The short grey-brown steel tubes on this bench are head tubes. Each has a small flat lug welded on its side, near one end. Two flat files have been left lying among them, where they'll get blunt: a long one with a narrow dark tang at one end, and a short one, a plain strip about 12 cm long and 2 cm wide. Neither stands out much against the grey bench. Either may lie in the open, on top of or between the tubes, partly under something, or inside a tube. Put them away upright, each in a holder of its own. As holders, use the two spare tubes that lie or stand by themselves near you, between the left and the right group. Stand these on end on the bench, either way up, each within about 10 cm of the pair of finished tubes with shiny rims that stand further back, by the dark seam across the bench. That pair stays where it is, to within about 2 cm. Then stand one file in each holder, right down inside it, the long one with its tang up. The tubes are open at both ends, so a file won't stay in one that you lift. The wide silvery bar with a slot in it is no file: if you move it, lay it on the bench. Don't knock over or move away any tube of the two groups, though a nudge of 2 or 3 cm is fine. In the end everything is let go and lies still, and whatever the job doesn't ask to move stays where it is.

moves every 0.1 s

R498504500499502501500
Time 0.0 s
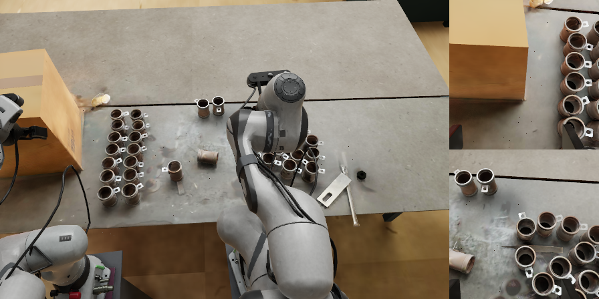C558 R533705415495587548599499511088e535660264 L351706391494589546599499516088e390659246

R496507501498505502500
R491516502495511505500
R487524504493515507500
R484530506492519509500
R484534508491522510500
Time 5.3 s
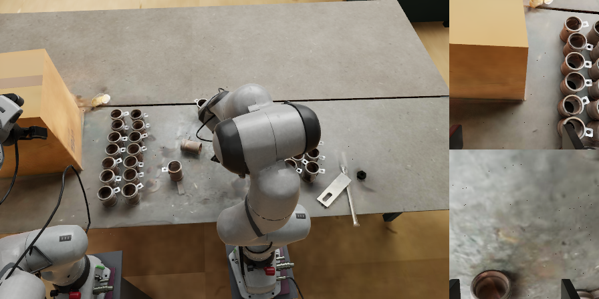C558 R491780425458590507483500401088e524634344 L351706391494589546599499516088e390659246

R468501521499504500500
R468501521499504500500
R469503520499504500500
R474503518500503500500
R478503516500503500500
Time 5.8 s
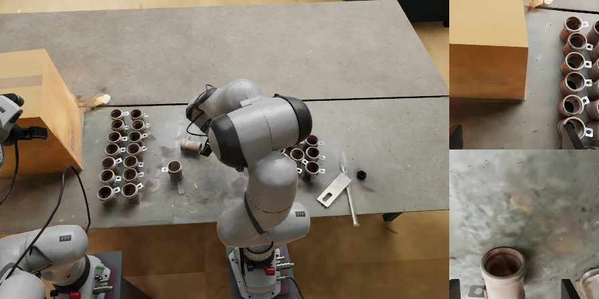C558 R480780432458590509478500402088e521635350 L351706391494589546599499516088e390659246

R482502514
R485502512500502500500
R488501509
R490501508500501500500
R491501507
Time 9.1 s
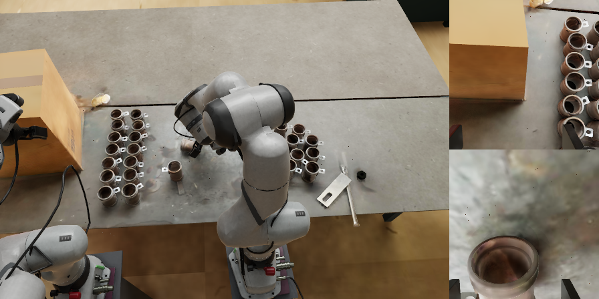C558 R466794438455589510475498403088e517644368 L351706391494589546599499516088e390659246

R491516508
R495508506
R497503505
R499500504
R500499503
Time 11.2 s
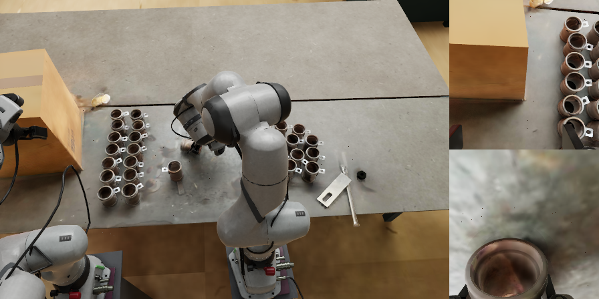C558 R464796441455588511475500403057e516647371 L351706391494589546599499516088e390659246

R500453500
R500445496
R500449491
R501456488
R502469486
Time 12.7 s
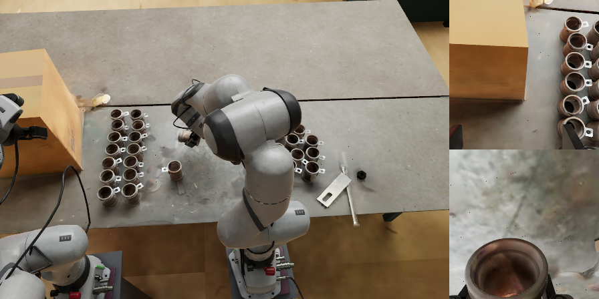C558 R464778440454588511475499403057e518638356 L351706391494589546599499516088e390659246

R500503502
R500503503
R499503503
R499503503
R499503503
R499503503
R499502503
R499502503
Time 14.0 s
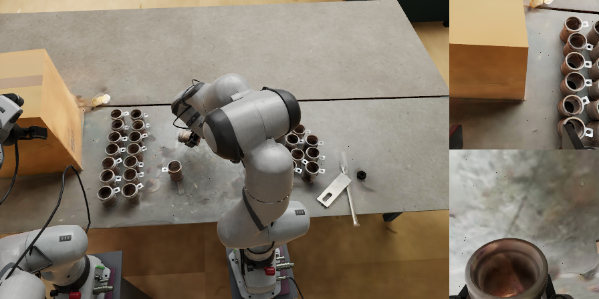C558 R464779440454588511475499403057e518639357 L351706391494589546599499516088e390659246

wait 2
R502500502501498497490
R502500503502497495490
R504501508504494489490
R504501512505493484490
R504502515506492480490
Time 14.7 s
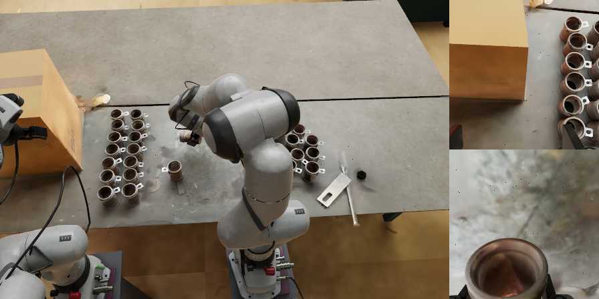C558 R466779442464593510484504401057e517639357 L351706391494589546599499516088e390659246

R502502516507491478490
R502502517508490478490
R502502519509490478490
R503502520509490479490
R502502520509490479490
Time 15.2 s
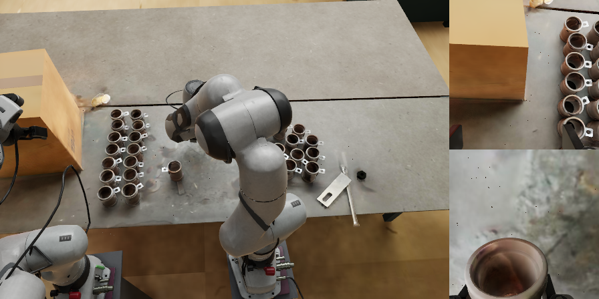C558 R468780448491598516502517401057e513640358 L351706391494589546599499516088e390659246

R502502519508489478490
R502502518507489477490
R502501518506489477490
R502500518506489477490
R502500519506489476490
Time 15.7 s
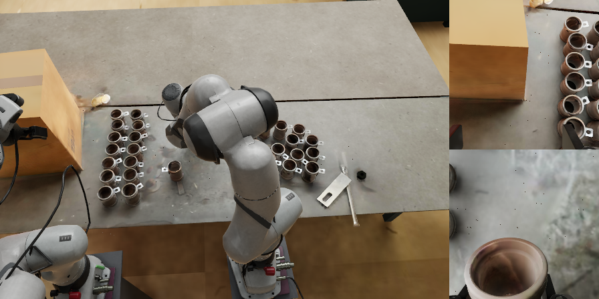C558 R471781454516595526524522405057e505643360 L351706391494589546599499516088e390659246

R502500519507488476490
R502501519507488476490
R502501519507488476490
R502501519507488476490
R502501520508488476490
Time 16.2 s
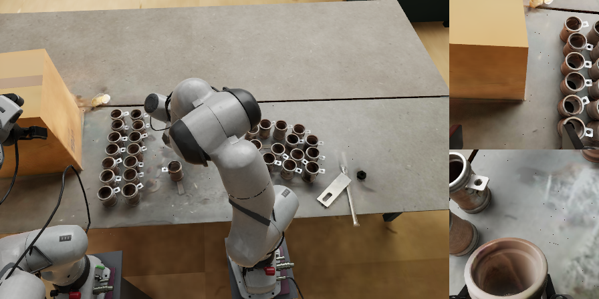C558 R473781460538584538544520413057e497647361 L351706391494589546599499516088e390659246

R502501520508487475490
R502500519508487475490
R501500519507487475490
R501500519507487475490
R501500519508487475490
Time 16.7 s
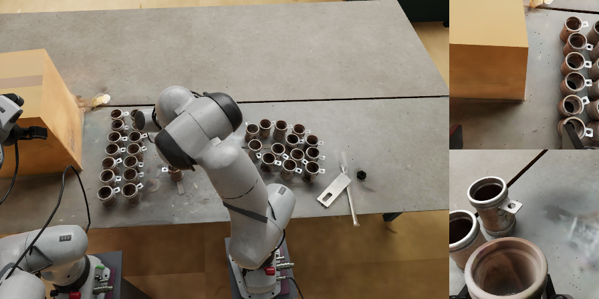C558 R475781467553566553563511423057e487654362 L351706391494589546599499516088e390659246

R501501519508487475490
R501507518507489479490
R500512519505491482490
R500516517504494488490
R500517515503496492490
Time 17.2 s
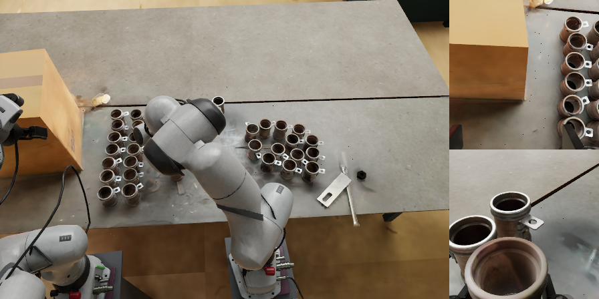C558 R476784473559550563573502431057e478662363 L351706391494589546599499516088e390659246

R499515512502498495490
R498510508501498496490
R498509505
R498509503
R499509502
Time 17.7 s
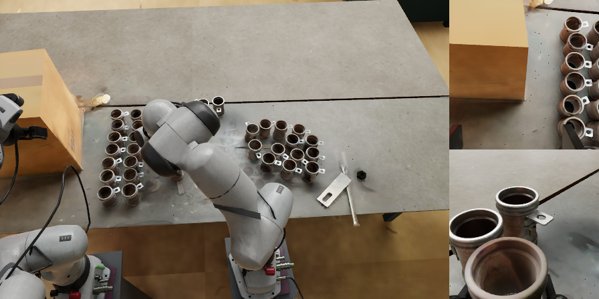C558 R476788476560548565573500432057e475667365 L351706391494589546599499516088e390659246

R499510501
R500511500
R500510500
R499509499
R499508500
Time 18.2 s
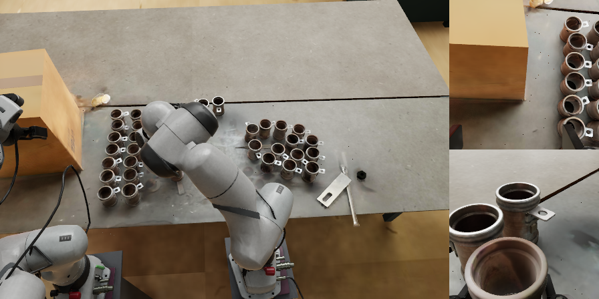C558 R476790476560547565573500432057e474668366 L351706391494589546599499516088e390659246

R499508499
R499508498
R499508498
R500508498
R500508498
R500508497
R500508497
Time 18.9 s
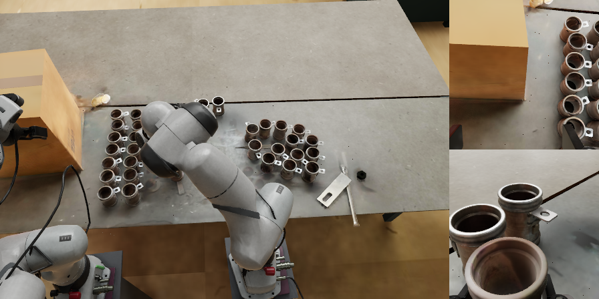C558 R476790477560546565574500433057e474669366 L351706391494589546599499516088e390659246

R500508497
R500508497
R500508497
R500508497
R500508497
R500508497
R500508497499500501520
R500508497499500501520
R500508497499500501520
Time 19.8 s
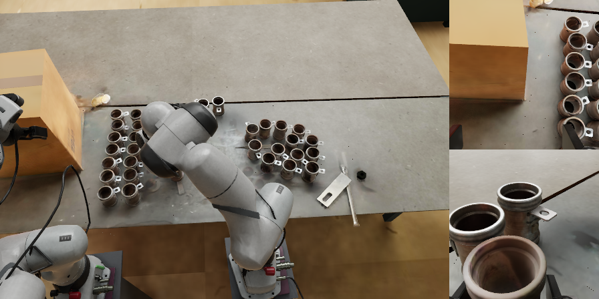C558 R476791476560546565574500433069e474669366 L351706391494589546599499516088e390659246

R499506497499500501513
R498502499
R497498501
R498496501
R499497500
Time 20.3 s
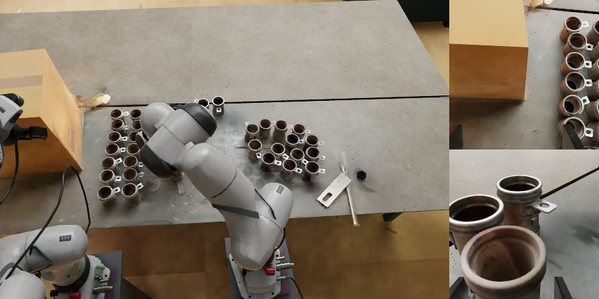C558 R475793476560547565574500433078e473670366 L351706391494589546599499516088e390659246

R500497499
R501497498
R501497498
R501498497
R498495494
R495494490
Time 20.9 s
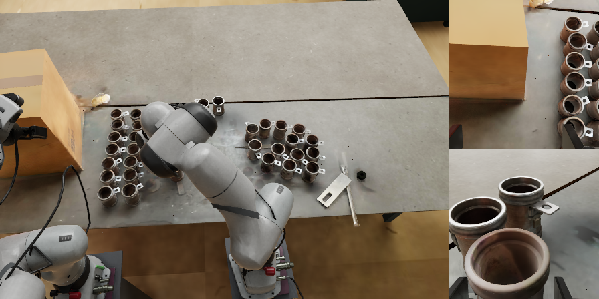C558 R475792476559547566574501433078e474669366 L351706391494589546599499516088e390659246

R489487482
R484481475
R481474468498501499500
R480468461498503499500
R483464454494504503500
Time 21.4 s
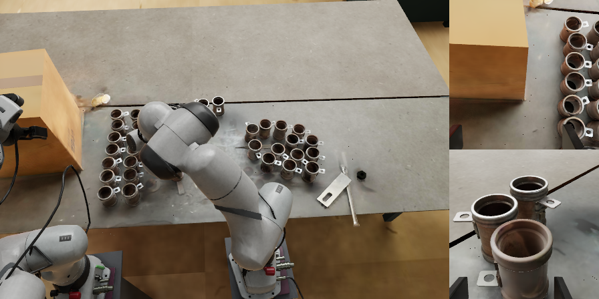C558 R467787471557550566575502434078e475665363 L351706391494589546599499516088e390659246

R487462448491505507500
R494465445488506509511
R499469444487506510511
R502476448487505509508
R502484446487505510500
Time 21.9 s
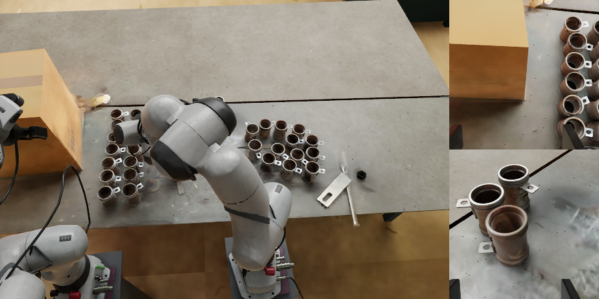C558 R459775453551566556572503430088e487650354 L351706391494589546599499516088e390659246

R501490445486505511500
R500495448487505511500
R497498448487504512500
R495500447486504513500
R496502450487504512500
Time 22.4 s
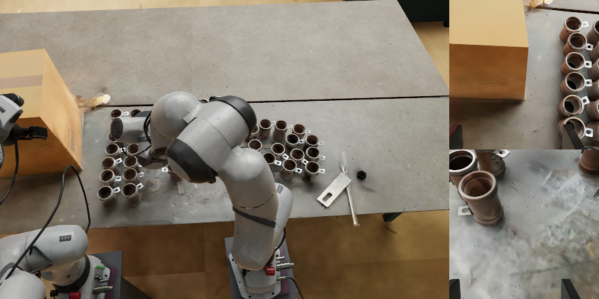C558 R456772436542580542568503426088e497642349 L351706391494589546599499516088e390659246

R495502449487504512500
R495503448486505513500
R495503450487504512500
R496503454488504511500
R498503459489504510500
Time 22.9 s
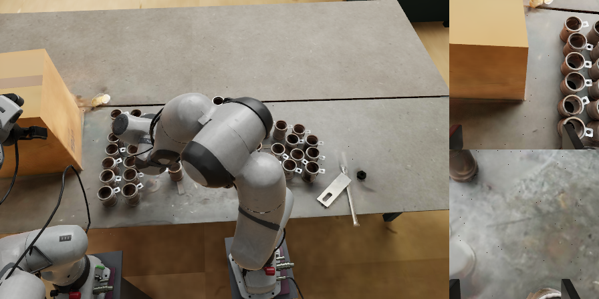C558 R452772421532590530565502424088e505637344 L351706391494589546599499516088e390659246

R499503465491503508500
R500503470492503507500
R500504475493503505500
R501504479494502504500
R501504482495502503500
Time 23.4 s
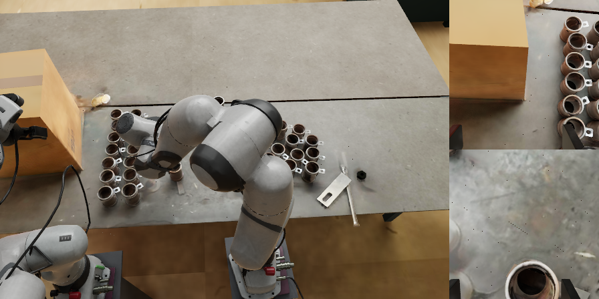C558 R450772412524595521563502422088e510635341 L351706391494589546599499516088e390659246

R501504484495502503500
R501504484495502503500
R501504484495502503500
R501504485495502503500
R502504487496502502500
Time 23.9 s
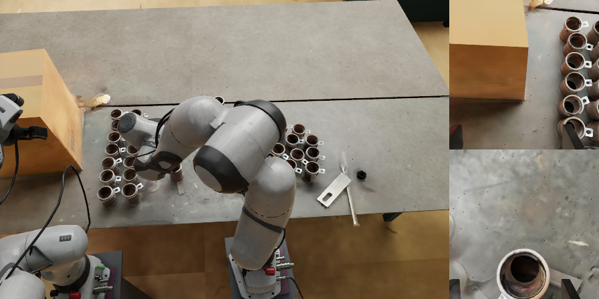C558 R450772408521596518562501422088e511635340 L351706391494589546599499516088e390659246

R503504490497502501500
R503504492497502501500
R503505493498502501500
R502505494498502500500
R503505494
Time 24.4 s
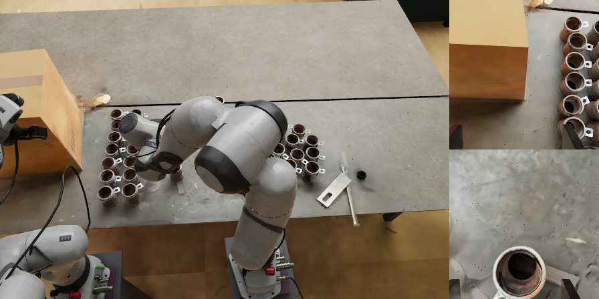C558 R450772407520596517562501421088e512635340 L351706391494589546599499516088e390659246

R502504495
R501503496
R500502498
hold
hold
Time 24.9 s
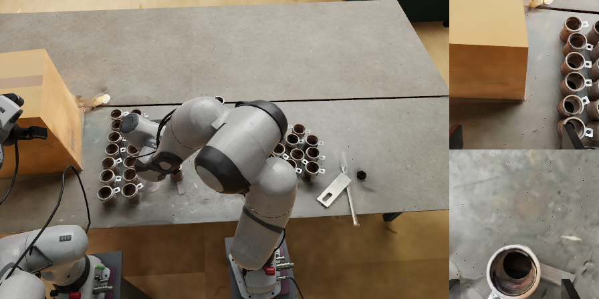C558 R450773406520597516561500420088e512635340 L351706391494589546599499516088e390659246

hold
R500504500
R501508501
R503518502
R504527504
R505532506
R506533509
R506526511
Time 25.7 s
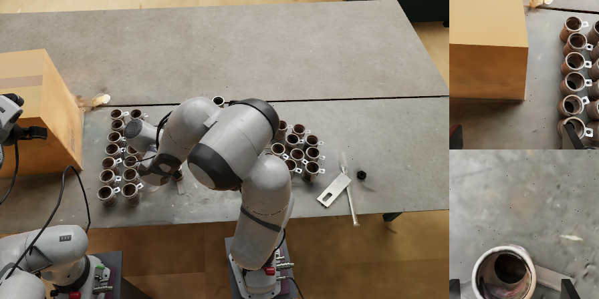C558 R452781405520597514561499421088e508636342 L351706391494589546599499516088e390659246

R505519511
R503511510
R502506509
R501503509502500500460
R501502509502500500460
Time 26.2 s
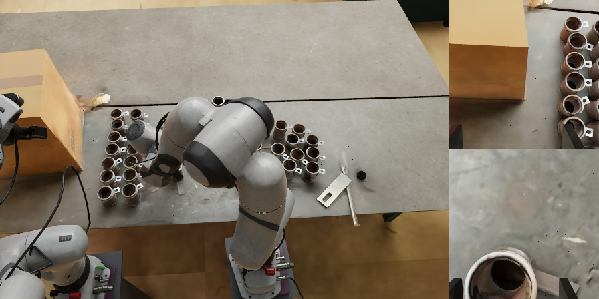C558 R452784405520597514561498421080e505637344 L351706391494589546599499516088e390659246

R502502509502500500460
R502502509502500500460
R502502508502500500460
R502503505501500499460
R501503503501501499460
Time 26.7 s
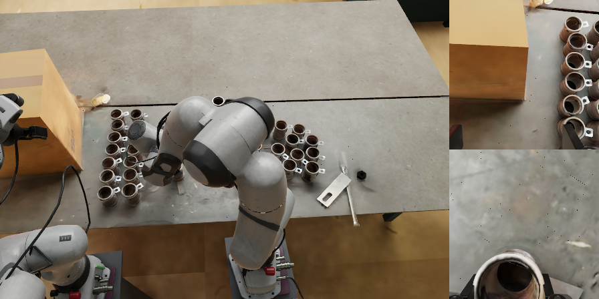C558 R453784407520597515561499421055e506637344 L351706391494589546599499516088e390659246

R500503503501501499460
R500503502
R500502502
R500502502
R500502501
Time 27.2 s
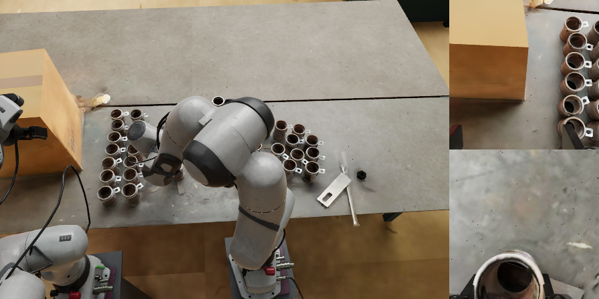C558 R453784407520597516561500421055e506637344 L351706391494589546599499516088e390659246

R500495501
R500488500
R500472500
R500457500
R500450499
R500447497
R501457493
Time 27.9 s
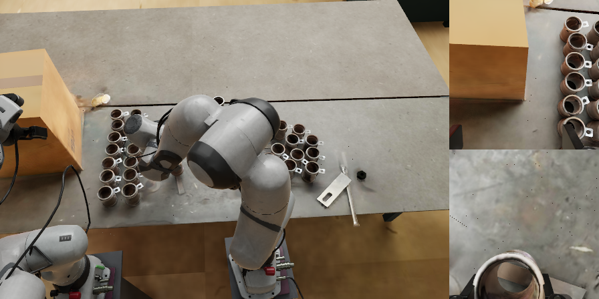C558 R452778410522596517560501420055e508636343 L351706391494589546599499516088e390659246

R502468490
R502477488497498501490
R502482487497498501490
R502483487497498501490
R501484489
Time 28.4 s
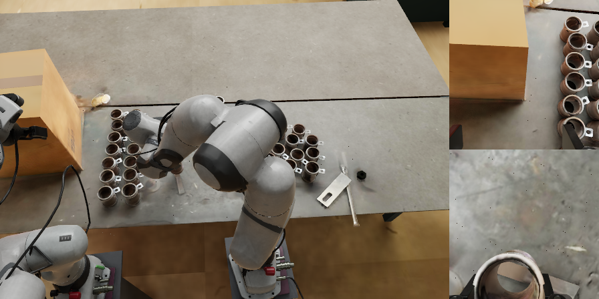C558 R452773410522596516560500420055e511635341 L351706391494589546599499516088e390659246

R501486492
R501490495
R501495498
hold
R499502502
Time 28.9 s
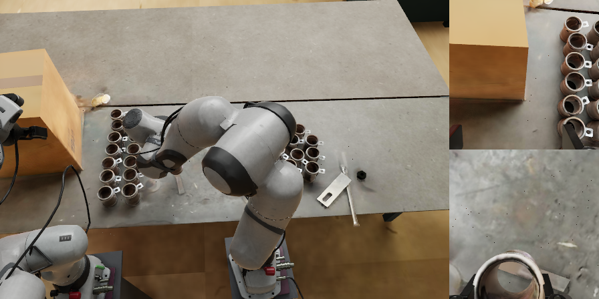C558 R453769407520597515561500421055e516634338 L351706391494589546599499516088e390659246

R499503502
R498503503
R498503503
R498503503
R498503503
R498503502
R497502502
R496501503
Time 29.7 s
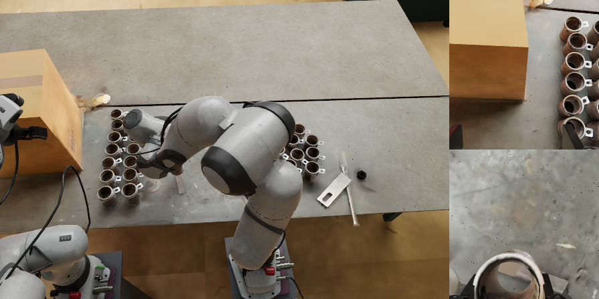C558 R453770407521597515561499421055e515634338 L351706391494589546599499516088e390659246

R496500503
R497500503
R498500502
hold
hold
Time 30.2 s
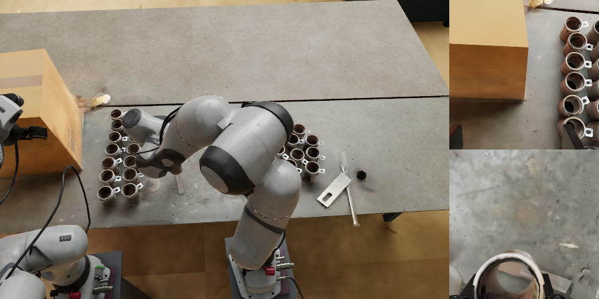C558 R453770408521597515561500421055e515634339 L351706391494589546599499516088e390659246

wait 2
R505501506500498500490
R510501512500496500490
R519502524500492500490
R526503533500489500490
R530504536501488499490
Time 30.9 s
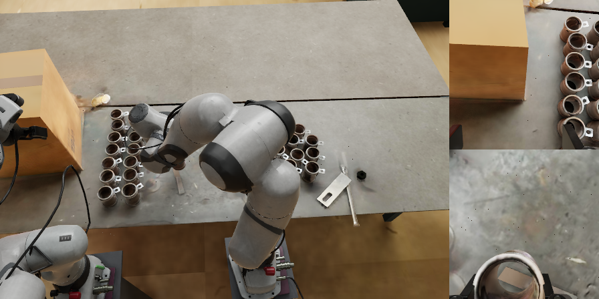C558 R456770414518597516566500425055e515634340 L351706391494589546599499516088e390659246

R533505538501486499490
R533505537501485499490
R533505537501485499490
R525504526501488499490
R525504526501488499490
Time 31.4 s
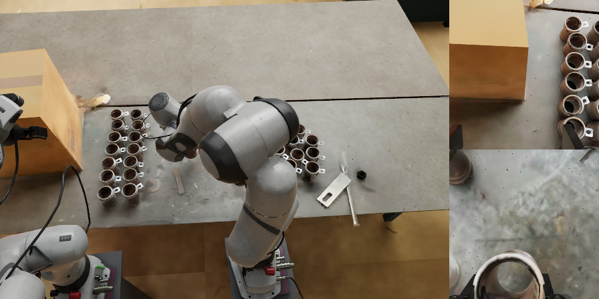C558 R467771428516597518576500435055e516635344 L351706391494589546599499516088e390659246

R525504528501487499490
R528504534501485499490
R524503527501488499490
R524503530501488499490
R524502532501488499490
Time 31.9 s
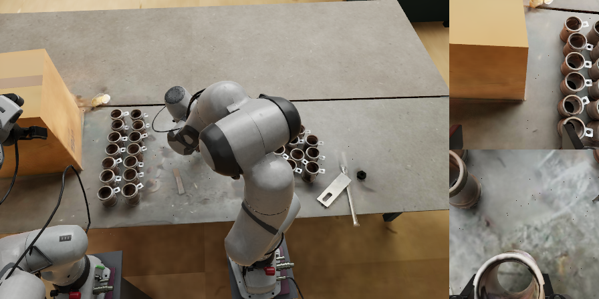C558 R476773439513597521585500447055e516635347 L351706391494589546599499516088e390659246

R526503537501486499490
R520503529500490499490
R521503531500489499490
R521504533500488500490
R525504538501486500490
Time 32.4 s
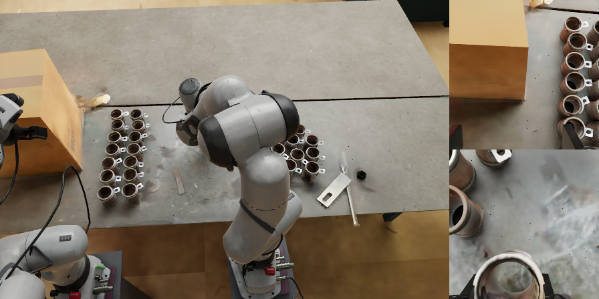C558 R484774450510597523591500459055e515637352 L351706391494589546599499516088e390659246

R521503530501490499490
R522505531501489499490
R521506533500488499490
R521506534500488500490
R518511533500490500490
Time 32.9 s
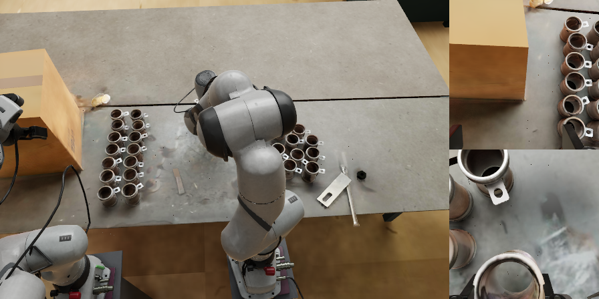C558 R493775462507597524596500472055e515640359 L351706391494589546599499516088e390659246

R513515529501492500490
R507517524501493499490
R502513516501495499490
R498512512500497500490
R497511509
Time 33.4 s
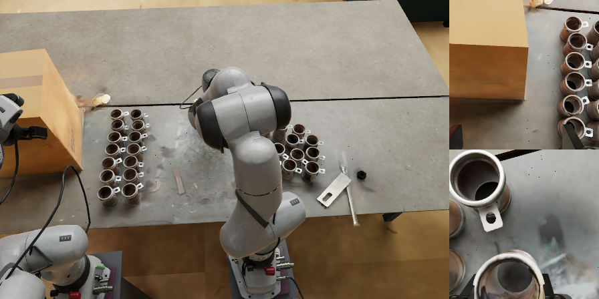C558 R497781468506597524597500477055e513644365 L351706391494589546599499516088e390659246

R498510508
R499509507
R499507506
R499506505
R499507504
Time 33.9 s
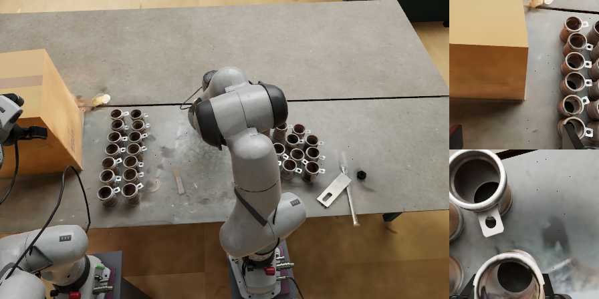C558 R496784470506597524597500477055e512646368 L351706391494589546599499516088e390659246

R499506503
R499505503
R499504503
R499502502
R500502501
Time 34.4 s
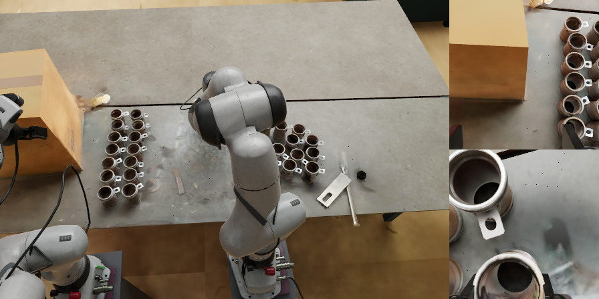C558 R496785470506597524597500477055e512646369 L351706391494589546599499516088e390659246

R500502501
R500502501
R500502501
R500502500
R500502500
R500502499
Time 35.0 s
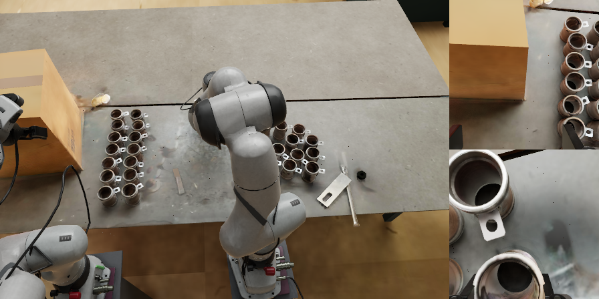C558 R496785471505597525598500478055e512647370 L351706391494589546599499516088e390659246

R500502499
R500502499
R500502499
R500502499
R500502499
R500502499500500499523
R500502499500500499523
R500502499500500499523
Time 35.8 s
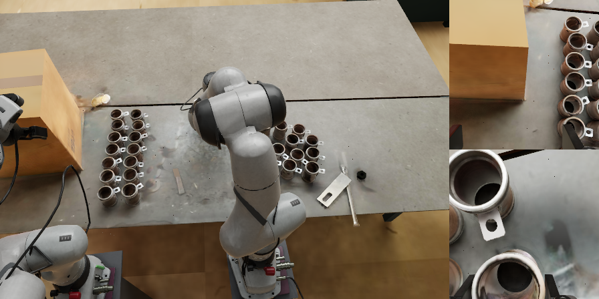C558 R496786471505597524598500478067e511647370 L351706391494589546599499516088e390659246

R500501499500500500515
R500498500500500500506
R500497500
R500496500
R500497500
R500497499
R500497499
R500498498
R500498498
R500493497
R500488495
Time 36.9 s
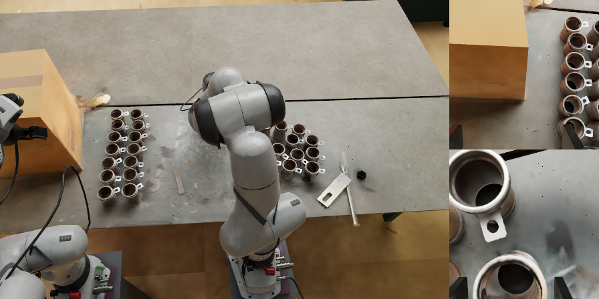C558 R496786471505597525598500479078e511647370 L351706391494589546599499516088e390659246

R500475492
R500465488
R499460480
R497458474497499499500
R489470464495496499500
